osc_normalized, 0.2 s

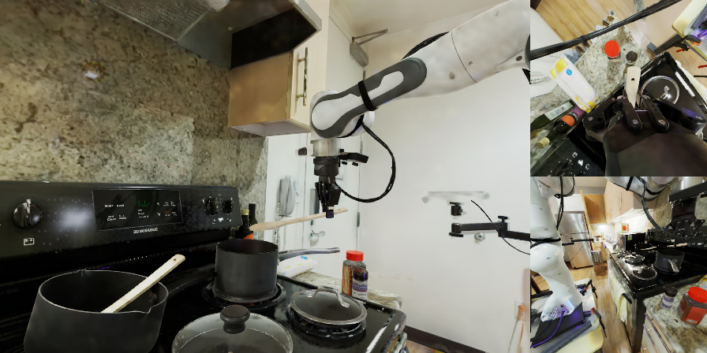R 542 -289 213, -3 -17 -98, -61 78 -12, 24. Camera 349 513 295, 45 -89 2, -89 -45 5

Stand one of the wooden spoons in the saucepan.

[0.178, 0.103, -0.112, -0.241, 0.140, 0.049, 0.99]
